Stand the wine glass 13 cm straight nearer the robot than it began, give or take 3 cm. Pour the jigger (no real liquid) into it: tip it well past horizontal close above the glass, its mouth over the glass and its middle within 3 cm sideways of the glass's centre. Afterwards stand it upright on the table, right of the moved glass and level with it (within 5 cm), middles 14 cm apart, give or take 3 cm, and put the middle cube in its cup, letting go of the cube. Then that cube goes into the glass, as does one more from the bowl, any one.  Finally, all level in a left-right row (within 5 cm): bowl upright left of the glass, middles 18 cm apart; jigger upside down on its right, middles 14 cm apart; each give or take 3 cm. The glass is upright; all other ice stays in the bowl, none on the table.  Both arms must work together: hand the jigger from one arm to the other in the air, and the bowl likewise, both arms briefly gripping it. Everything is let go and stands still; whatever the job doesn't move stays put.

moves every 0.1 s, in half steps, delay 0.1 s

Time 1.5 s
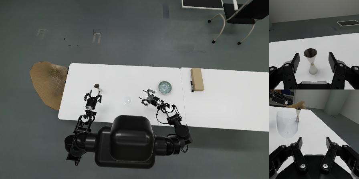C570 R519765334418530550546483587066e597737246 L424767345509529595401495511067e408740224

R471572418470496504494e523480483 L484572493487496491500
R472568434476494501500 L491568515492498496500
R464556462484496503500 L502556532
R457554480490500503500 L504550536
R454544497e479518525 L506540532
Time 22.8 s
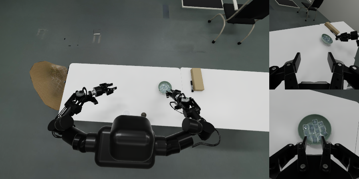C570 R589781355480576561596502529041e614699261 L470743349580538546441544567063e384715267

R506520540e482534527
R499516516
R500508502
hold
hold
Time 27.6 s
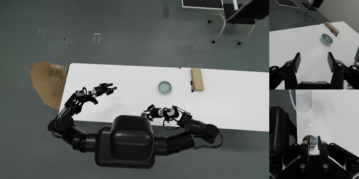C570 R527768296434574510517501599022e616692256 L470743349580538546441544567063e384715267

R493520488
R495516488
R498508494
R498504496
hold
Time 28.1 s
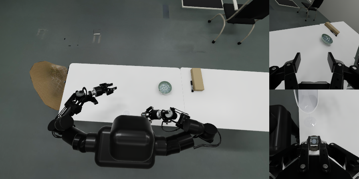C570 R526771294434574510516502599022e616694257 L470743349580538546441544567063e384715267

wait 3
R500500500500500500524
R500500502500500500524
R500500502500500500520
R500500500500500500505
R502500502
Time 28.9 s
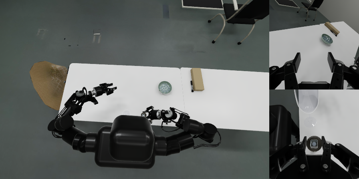C570 R526771294434574510516502599044e616694257 L470743349580538546441544567063e384715267

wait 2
R514494499
R526488496
R540484496
R546480493502502502500
R544494493504508508500
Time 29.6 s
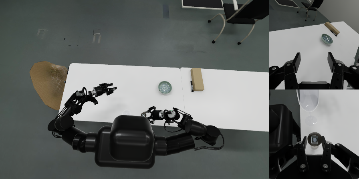C570 R530769293433573509516502599044e617690253 L470743349580538546441544567063e384715267

R540510494505512510500
R527532488503518516506
R515546489505522524506
R509558483506522528508
R505560482506522528506
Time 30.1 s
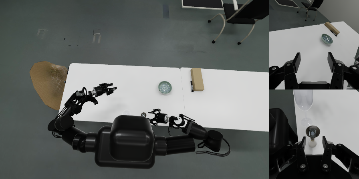C570 R536773292424560524528498596050e618689247 L470743349580538546441544567063e384715267

R503558482504522528507
R501556482504520528505
R499546486503516522505
R499538486503512516500
R500520494502508508500
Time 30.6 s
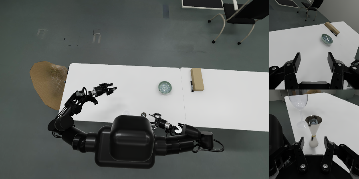C570 R536784290418539541544500590058e616704247 L470743349580538546441544567063e384715267

R500512496
hold
hold
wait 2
R492504504
R482508509
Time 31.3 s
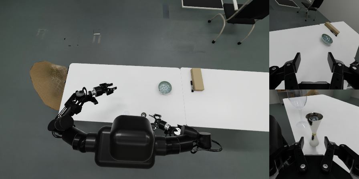C570 R536787289418538543547501589059e615708247 L470743349580538546441544567063e384715267

R471510516500498502493
R465512522500498502493
R461514524500500500490
R461514522502500500494
R467510518502500502493
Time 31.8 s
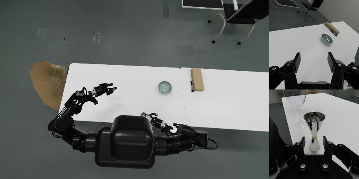C570 R529790293418538542546501589050e613714249 L470743349580538546441544567063e384715267

R473508516
R487504511500500500460
R494500506500500500460
R500500502500500500467
R500498502500500500480
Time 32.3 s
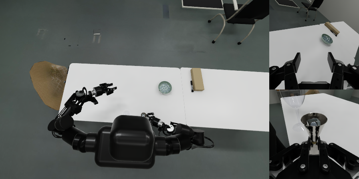C570 R524792296418538542546501589020e611717251 L470743349580538546441544567063e384715267

R500498502500500500480
R500500502500500500480
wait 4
R498482502
R494466504
R491450513
R487442521502498500490
R476436537502492500490
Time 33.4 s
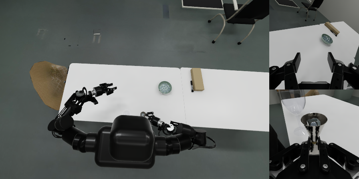C570 R523785297418538542546502589020e613714252 L470743349580538546441544567064e384715267

R467436550502490500490
R456440571504486502490
R449446579504482502490
R445448589506482500490
R443450589504482500490
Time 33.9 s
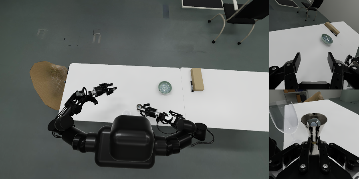C570 R513772312413538532536503593020e611710261 L470743349580538546441544567064e384715267

R441452580508482502490
R440456568512480501490
R440466540518478499490
R441470523526478498490
R440478498532474500490
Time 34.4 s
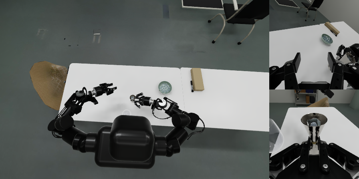C570 R500763327409537521519493598020e602712276 L470743349580538546441544567064e384715267

R439484482536474498490
R444490475534476498490
R448486473532478500490
R459490478526482500490
R465490482520486501490
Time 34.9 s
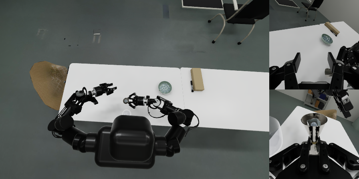C570 R486761322407534511497462592020e595714283 L470743349580538546441544567064e384715267

R481494491510492499490
R494496496
hold
hold
hold
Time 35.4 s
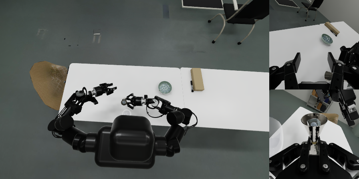C570 R484760321406534509494458590020e594714284 L470743349580538546441544567064e384715267

R498496498510496501490
R500494496522494501490
R502490496532490500490
R502488492540488500490
R503486490546486501490
R503482486548484501490
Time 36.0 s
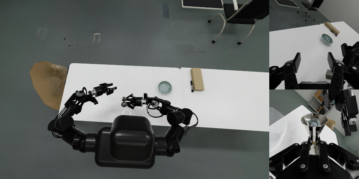C570 R483758320405531510486434574020e595714284 L470743349580538546441544567064e384715267

R505484484550486501490
R503480482552488501490
R503476482550488501490
R503474486550488501490
R501472490550490501490
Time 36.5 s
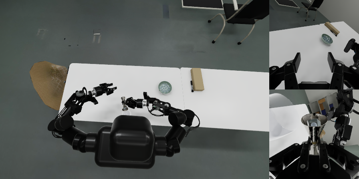C570 R484754316404526510479408533020e597714281 L470743349580538546441544567064e384715267

R499470490552490501490
R499466488552490501490
R499468488552490501490e511502487
R499468486552490501490e511504485
R499470484550492501490
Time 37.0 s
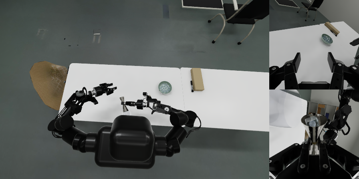C570 R483747313403521512477404482020e600713279 L470743349580538546441544567064e384715267

R501472480552492501490
R503472478552492501490
R505476476552492501490
R504478474552492501490
R505482476548494499490
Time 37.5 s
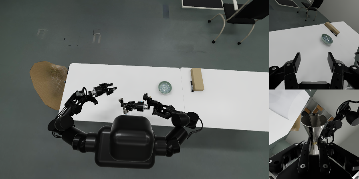C570 R483740309402515513481425437020e602711277 L470743349580538546441544567064e384715267

R507484476546494499490
R507490480536496500490
R505494484526498500490
R504496492514500501490
hold
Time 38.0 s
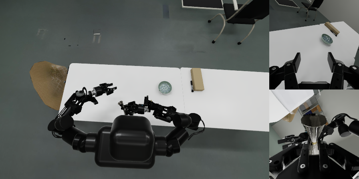C570 R484737305401511513483450415020e604710275 L470743349580538546441544567064e384715267

hold
hold
R511494511512500499490
R517490525524498499490
R527494549530504496490
R532502562534510494490 Le492482502
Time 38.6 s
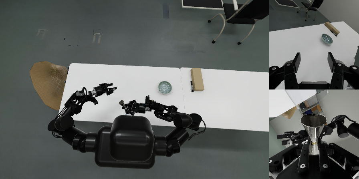C570 R486735308401510514483460410020e605709274 L470743349580538546441544567064e384715267

R536518574532518492490 L516496491500504500500e495480510
R539530580527524490490 L529492486500510502500
R539544584521530489490 L551484475502518500500
R539552584517532487490 L564480468502522500500
R532550574515530489490 L572480466502524500500
